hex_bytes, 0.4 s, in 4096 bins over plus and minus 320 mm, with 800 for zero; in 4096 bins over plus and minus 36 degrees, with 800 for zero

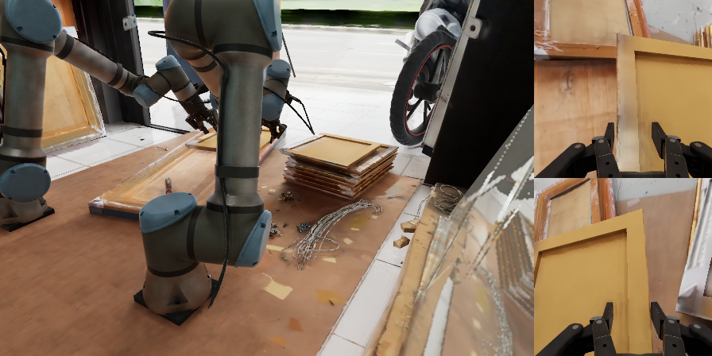R -5 401 1280, -12 86 50, 87 33 -36, 50. L -215 405 1362, 45 86 25, 86 -33 -39, 50. Camera 575, 0 41 91, 100 0 0

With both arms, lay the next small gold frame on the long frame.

7C07968568207F07D76D37C77747FB81F80F7CE6F0
